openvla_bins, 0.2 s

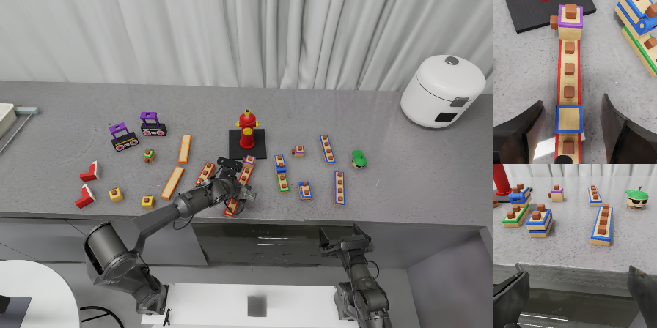R 281 203 873, -12 -61 78, 99 -9 8, 100. L -27 75 920, 25 2 97, 92 30 -25, 58. Camera 870, 0 -55 -83

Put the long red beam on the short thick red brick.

128 128 128 128 128 128 255 130 130 136 125 125 129 146
